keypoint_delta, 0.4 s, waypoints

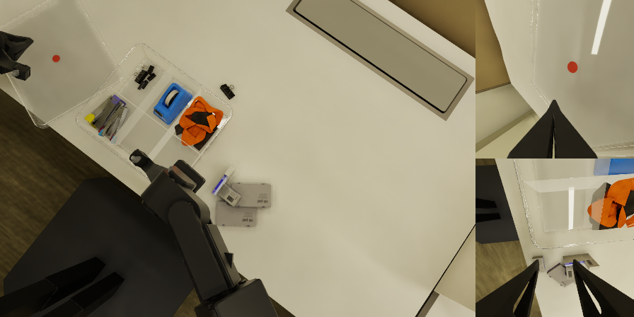R -120 735 28, 0 99 10, 65 -8 75, 53. L -515 779 386, 42 71 56, -43 70 -57, 0. Camera 832, 0 99 12, 100 0 0

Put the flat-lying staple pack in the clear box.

R521493448500497477500504490 L500500500500500500500500500
